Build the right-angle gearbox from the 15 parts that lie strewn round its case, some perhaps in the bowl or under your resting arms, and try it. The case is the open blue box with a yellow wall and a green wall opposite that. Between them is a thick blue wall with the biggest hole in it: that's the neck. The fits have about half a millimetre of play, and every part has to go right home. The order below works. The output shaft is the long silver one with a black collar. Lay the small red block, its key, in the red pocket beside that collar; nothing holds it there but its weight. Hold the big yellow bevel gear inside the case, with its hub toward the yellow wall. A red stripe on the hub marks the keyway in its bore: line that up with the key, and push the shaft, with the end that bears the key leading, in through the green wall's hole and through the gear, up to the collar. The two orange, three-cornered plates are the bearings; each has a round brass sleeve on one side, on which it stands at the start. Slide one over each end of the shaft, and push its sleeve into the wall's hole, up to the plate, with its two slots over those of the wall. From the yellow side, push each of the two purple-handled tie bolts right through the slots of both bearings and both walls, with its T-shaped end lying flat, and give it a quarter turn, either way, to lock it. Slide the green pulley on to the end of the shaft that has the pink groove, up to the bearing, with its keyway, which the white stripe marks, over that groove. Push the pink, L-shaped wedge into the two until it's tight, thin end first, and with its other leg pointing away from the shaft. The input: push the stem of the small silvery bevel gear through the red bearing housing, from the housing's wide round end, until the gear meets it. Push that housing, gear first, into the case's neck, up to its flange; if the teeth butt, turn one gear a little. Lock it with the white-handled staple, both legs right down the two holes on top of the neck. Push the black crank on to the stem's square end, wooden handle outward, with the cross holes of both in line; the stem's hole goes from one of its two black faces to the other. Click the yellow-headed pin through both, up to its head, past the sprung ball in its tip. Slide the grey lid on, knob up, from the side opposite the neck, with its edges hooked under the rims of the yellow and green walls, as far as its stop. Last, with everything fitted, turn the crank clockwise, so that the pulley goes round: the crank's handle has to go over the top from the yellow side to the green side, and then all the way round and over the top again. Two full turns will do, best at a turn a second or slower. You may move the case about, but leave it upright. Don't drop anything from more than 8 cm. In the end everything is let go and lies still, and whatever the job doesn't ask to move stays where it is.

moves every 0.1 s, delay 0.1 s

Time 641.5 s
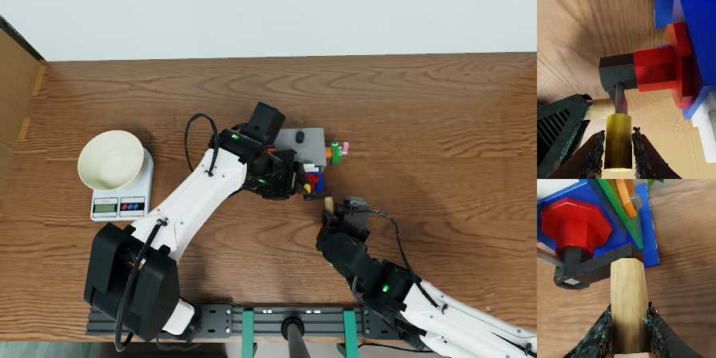C571 R530676293480555581594534500018 L516664301563577493518495598013

R502508498 L499513499499499504490
R502505497 L500513498498499504490
R502503497 L500513498498499504490
R502500497 L500513498498499504490
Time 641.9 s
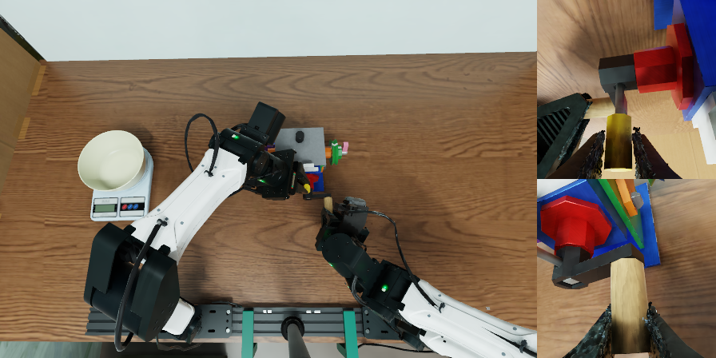C571 R530676293480554582594535500018 L516664302563578493518494598013

R502500497 L500513498498499504490
R501501498 L499512498498499504490
R501501498 L499512499498499503490
R501502498 L499511498498500503490
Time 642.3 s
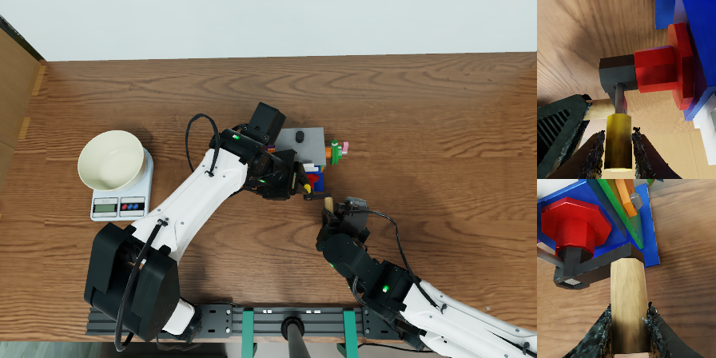C571 R530676293480554582594535500018 L516664301563578493518495598013

R501502498 L499511498498500503490
R501502498 L499511498499500503490
R501502498 L499511498499500503490
R501502498 L499511498498500503490
R501501498 L499511498498500503490
R501501498 L499511498499500503490
R501502499 L499511498499500503490
R500502499 L499511498499500503490
R500502499 L499511498499500503490
